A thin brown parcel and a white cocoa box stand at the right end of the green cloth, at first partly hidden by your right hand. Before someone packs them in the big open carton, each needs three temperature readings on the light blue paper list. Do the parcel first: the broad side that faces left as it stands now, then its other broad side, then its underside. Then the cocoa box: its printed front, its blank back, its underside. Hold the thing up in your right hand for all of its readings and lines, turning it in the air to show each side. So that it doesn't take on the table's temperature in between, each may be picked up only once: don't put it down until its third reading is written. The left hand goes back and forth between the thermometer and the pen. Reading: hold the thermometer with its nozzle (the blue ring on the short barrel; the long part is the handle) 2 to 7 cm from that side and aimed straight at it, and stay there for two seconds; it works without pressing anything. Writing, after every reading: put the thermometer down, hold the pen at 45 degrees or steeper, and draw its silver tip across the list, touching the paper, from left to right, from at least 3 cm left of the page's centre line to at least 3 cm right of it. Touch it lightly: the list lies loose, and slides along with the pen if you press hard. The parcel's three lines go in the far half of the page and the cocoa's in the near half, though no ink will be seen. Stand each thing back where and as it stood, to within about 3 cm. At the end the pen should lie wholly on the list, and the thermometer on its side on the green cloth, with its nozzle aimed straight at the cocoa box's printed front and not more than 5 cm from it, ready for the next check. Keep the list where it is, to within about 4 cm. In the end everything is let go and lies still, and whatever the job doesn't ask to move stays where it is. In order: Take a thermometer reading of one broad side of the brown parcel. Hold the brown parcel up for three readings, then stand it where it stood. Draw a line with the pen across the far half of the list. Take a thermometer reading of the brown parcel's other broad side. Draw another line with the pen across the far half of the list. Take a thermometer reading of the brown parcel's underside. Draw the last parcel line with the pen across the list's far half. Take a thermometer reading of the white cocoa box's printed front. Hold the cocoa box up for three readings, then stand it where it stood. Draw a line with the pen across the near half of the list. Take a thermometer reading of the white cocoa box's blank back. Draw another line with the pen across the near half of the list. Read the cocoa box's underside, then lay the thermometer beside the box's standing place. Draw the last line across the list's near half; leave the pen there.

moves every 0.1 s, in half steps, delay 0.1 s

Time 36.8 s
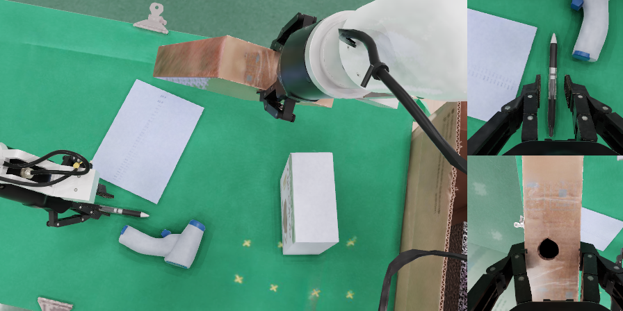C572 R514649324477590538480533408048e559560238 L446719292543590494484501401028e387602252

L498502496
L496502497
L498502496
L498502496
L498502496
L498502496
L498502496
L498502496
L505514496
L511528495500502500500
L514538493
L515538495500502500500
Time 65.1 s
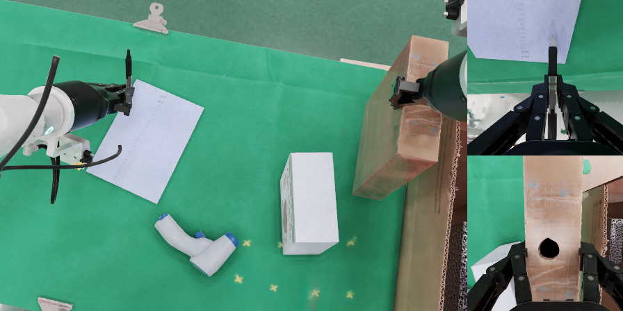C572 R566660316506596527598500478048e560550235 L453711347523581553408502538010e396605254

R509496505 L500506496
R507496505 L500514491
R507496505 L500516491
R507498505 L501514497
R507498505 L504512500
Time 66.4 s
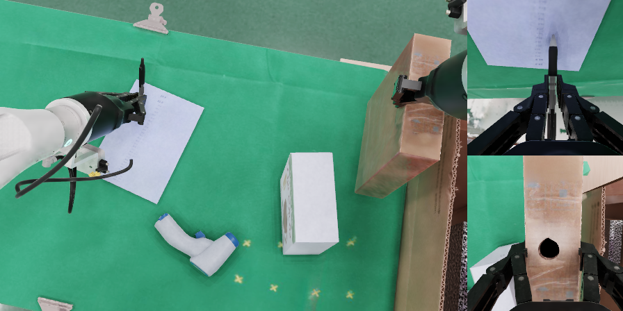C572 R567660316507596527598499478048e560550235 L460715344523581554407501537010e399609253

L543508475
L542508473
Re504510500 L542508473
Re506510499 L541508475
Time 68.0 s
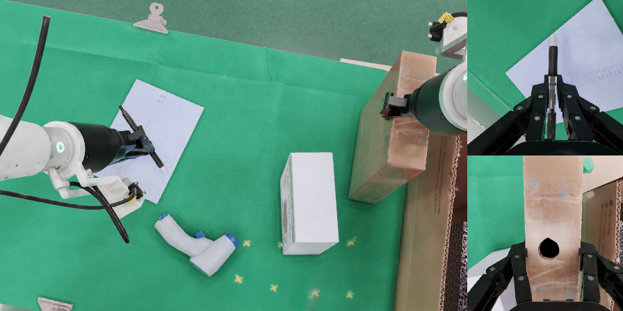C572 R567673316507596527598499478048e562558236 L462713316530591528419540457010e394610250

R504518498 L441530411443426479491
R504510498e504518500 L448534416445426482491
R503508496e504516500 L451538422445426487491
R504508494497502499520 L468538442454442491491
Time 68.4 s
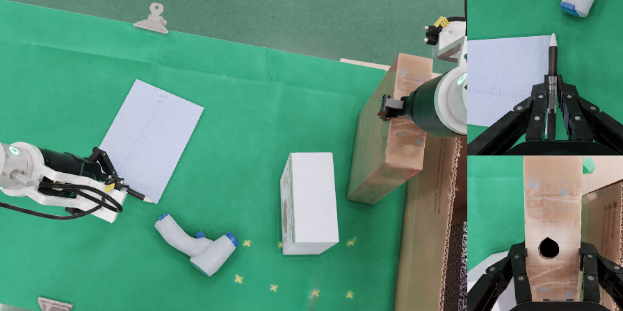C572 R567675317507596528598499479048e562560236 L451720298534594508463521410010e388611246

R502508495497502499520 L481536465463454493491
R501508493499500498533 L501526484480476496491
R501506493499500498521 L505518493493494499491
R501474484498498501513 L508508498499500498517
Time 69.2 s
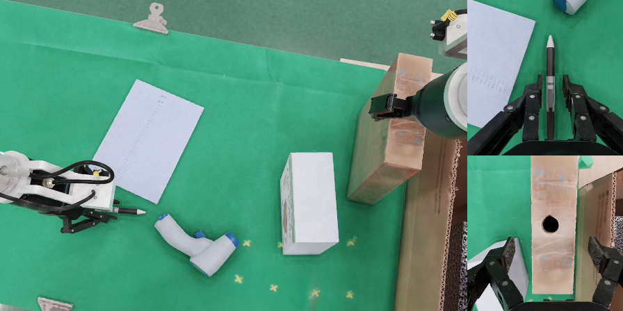C572 R564664311507597525598498480085e564553234 L446724291536593497488502401025e391611248

R406498426480484501500e481488507 L552420470518548509511
R397534421479482502506e477514518 L590440456519556511518
R402548427479482502506 L598466455518554514512
R412570434479482502506 L609496454515554513517
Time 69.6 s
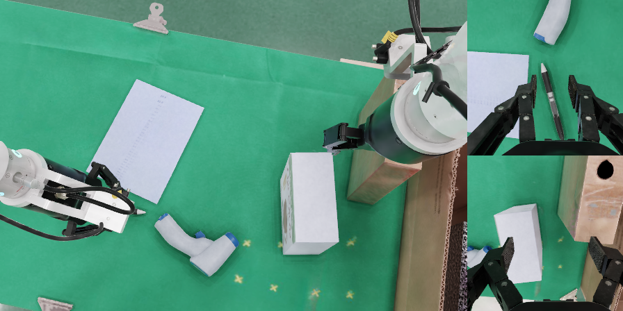C572 R546663297504599513600497491088e560549235 L457710286528596498459511409041e391607251

R417582443481484502500 L603516461514552511512e591496536
R450574462487488502500 L566532475508536507508e561496521
R480558481492494502500 L536534491505518502500
R501532493e499534507 L506524499
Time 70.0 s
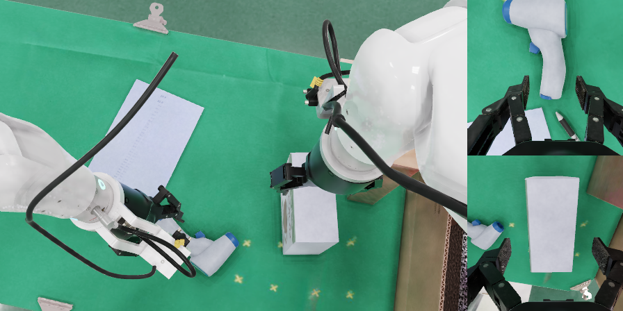C572 R532677289502600504600498501092e554556240 L474714280522597499434514427055e405607256

R501514493e503520501 L502508495
R499506494
R502504495
R502504495
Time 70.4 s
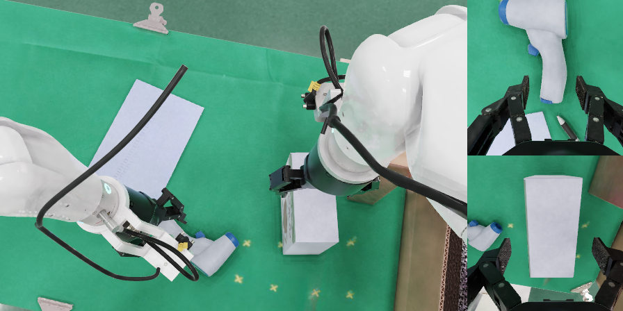C572 R532679289502600503600498501092e554559241 L475715280522598499433515428056e406608256

R502504495
R499504494
R499504494
R501504493
R501504493
R499504494
R499504494
R499504494
R500524496 L504520498
R500542496 L505538497
R501556493 L509548496
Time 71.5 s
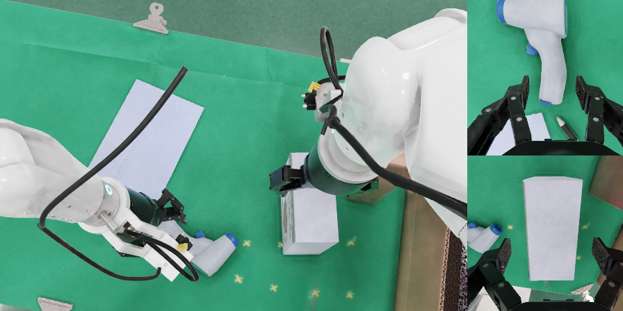C572 R532681289501600503600499500092e554561241 L475718280522598499432514428056e407609255

R503562492 L513546498
R503550492498500501491 L511530499
R503538492497500499491 L508516498
R502520495499500498494 L505502502500498500481
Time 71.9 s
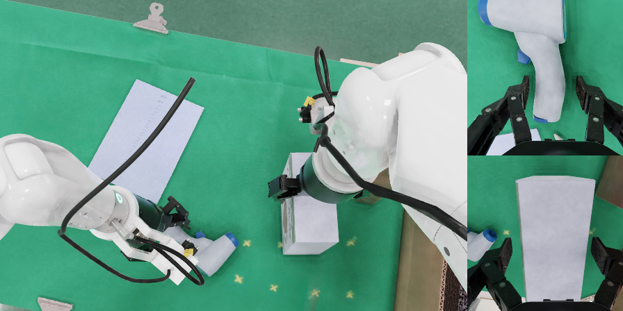C572 R533691289501600503600499500088e553567241 L476726279522598499432514428056e409612254

R499510494e505518497 L503498501500500500481e500488509
R501504493498498501460e507516497 L504496503500500500460e500488509
R505506491498500501460 L502498504500498500460
R503504492497500499460 L501500502500498500464
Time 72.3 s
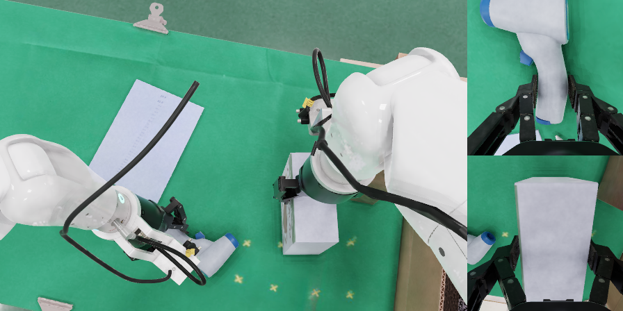C572 R533692289501600503600499501069e553570241 L476726279521598499432514428036e410611254

R501506493497500499460 L501498502500500500464
R501506493498500501460 L501498502500500500464
R500506491498500501460
R500506491500500500460
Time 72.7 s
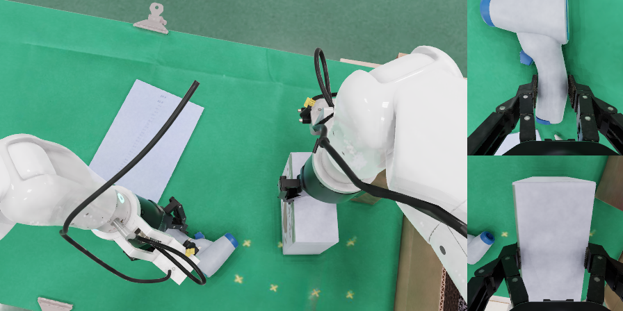C572 R533692289501600503600499501063e553569241 L476726279521598499432514428036e409611254

R499482494 L504476503
R501456493 L504452503501500497490
R487434504505468496490 L514426524501500488490
R470428512514438493490 L517414545499500480490
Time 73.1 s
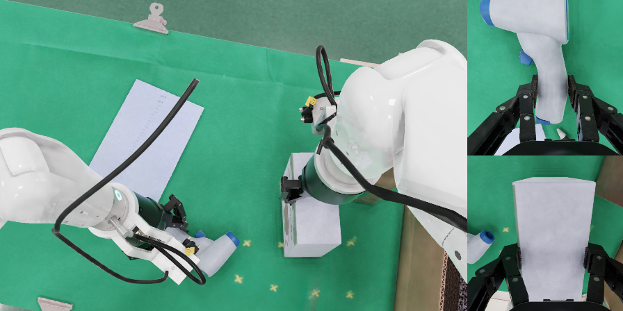C572 R533687288502600503600498506062e555566241 L477719279523597499432515428036e408609256

R448450516519422489490e514468491 L516430546501498484490
R442470522520414486490e501488497 L510454531500496491490
R446484517514434489490 L506480508
R459486511509460491490 L503492505
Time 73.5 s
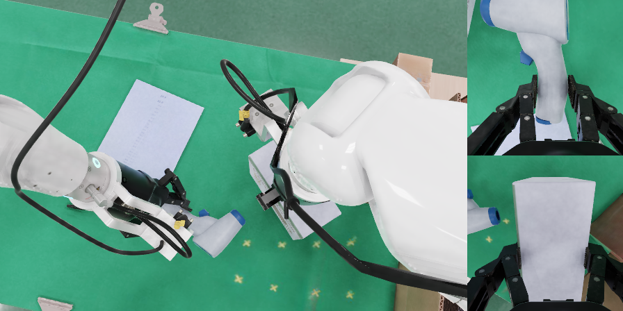C572 R523678291504598517582487556062e556560240 L480708286532595499434521428036e404604258

R482490509505480493490
R495496503501494497490
R504500500
hold
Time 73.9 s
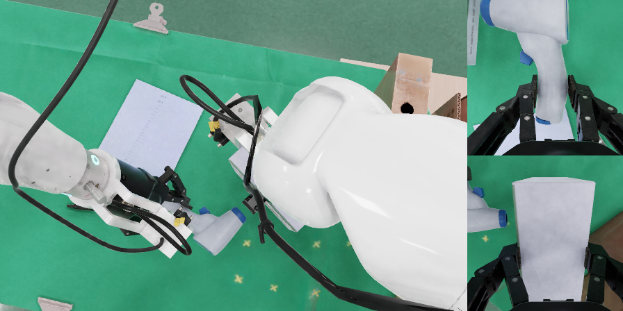C572 R519676293505598521574482565063e554559240 L480707286532595499434521428036e403603258

hold
hold
hold
hold
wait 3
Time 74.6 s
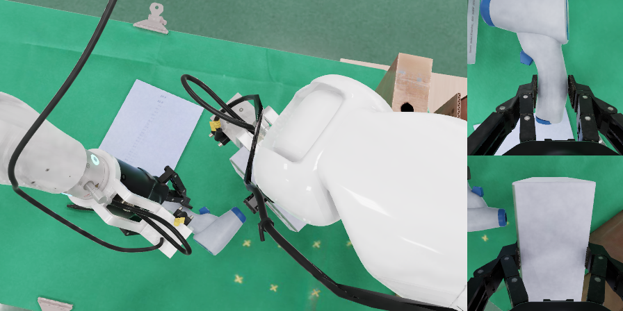C572 R519676293505598521574483565064e554558240 L480707287532595499435521427036e403603258

hold
hold
hold
hold
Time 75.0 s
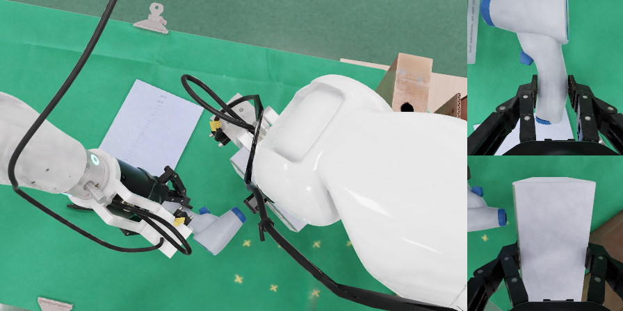C572 R519676293505598520574483565064e554558240 L480707287532595499435521427036e403603258

hold
hold
hold
hold
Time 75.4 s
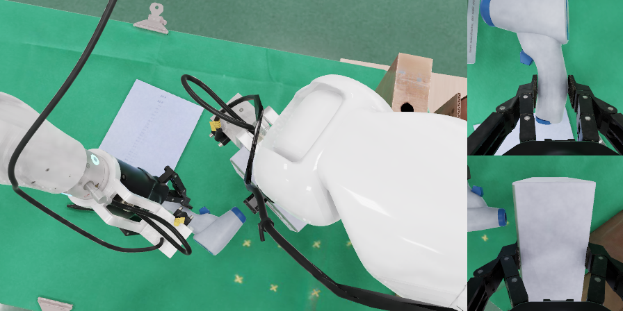C572 R519676293505598520574483565064e554558240 L480707287532595499435521427036e403603258

hold
hold
hold
hold
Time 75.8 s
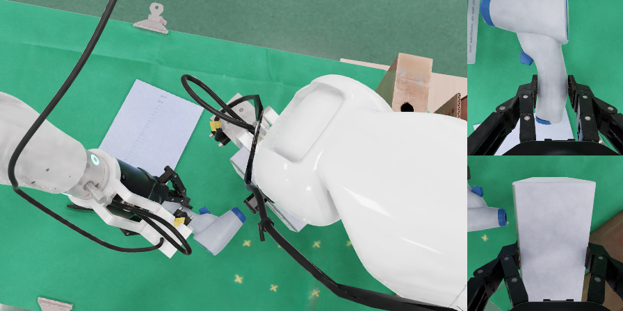C572 R519676293505598520574483565064e554558240 L480707287532595499435521427036e403603258

hold
hold
hold
hold
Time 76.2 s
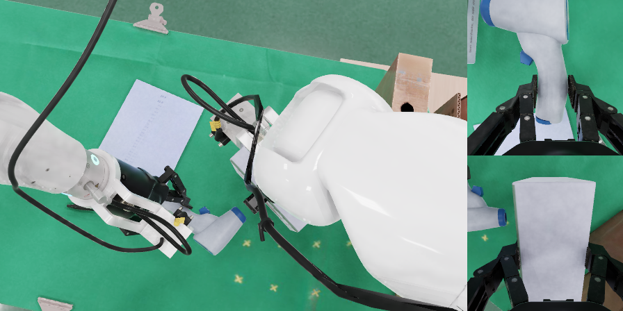C572 R519676293505598520574483565064e554558240 L480707287532595499435521427036e403603258

hold
hold
hold
L496520497502512504490
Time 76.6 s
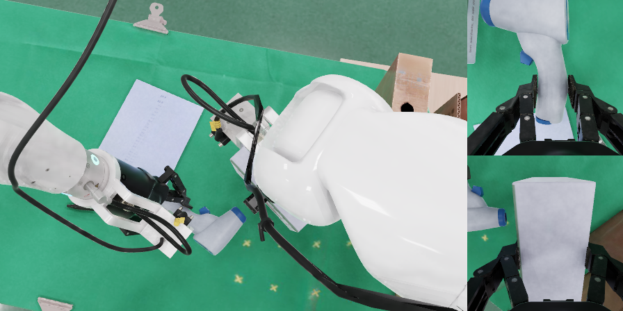C572 R519676293505598520574483565064e554558240 L480707287532595499435521427036e404604258

L491540495503526507490
L488560490505542511490
L489572487507554514490
L496558491505536511490
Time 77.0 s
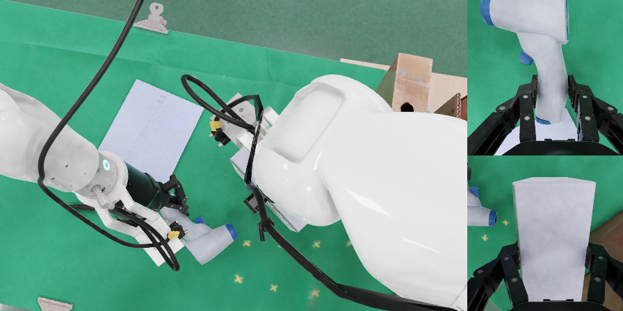C572 R519676293505598520574483565064e554558240 L477717286525597495417519447036e409605259

L505540496502516504490
L502528499
L500520496
L504508498500500500514
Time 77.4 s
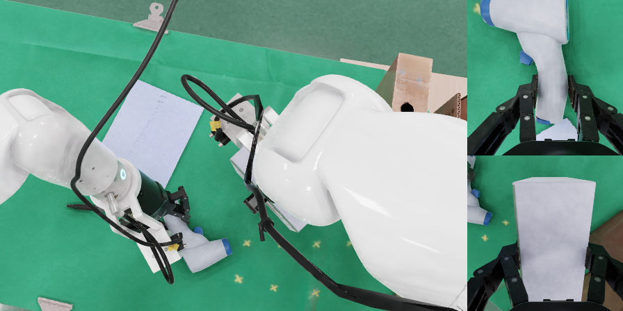C572 R519676293505598520574483565064e554558240 L477725285522597494411517457036e416607258

hold
hold
L501502497500500500494
L501502497500500500491
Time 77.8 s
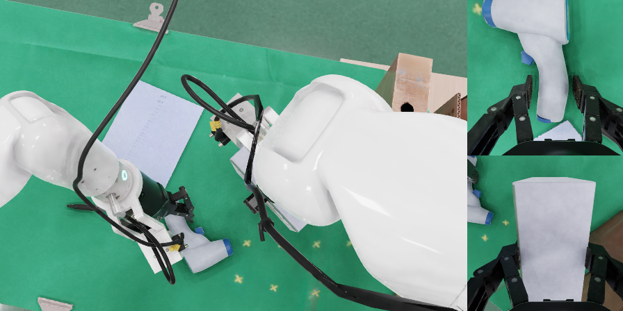C572 R519676293505598520574483565064e554558240 L477725285522597494411517457047e417607258

L499502498501502502493
hold
hold
hold
